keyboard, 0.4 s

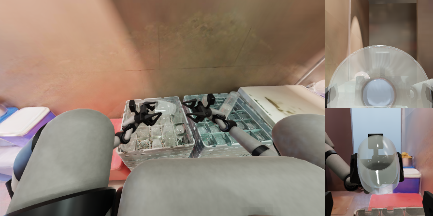R 124 384 371, -95 -30 -7, -8 2 100, 81. L -20 364 357, 86 -50 12, 13 -1 -99, 74. Base. Camera 1410, 0 71 70, 100 0 0

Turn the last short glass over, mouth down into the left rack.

R> a12 f3 s3 q1 j3 L> d2 s5 l4 x42
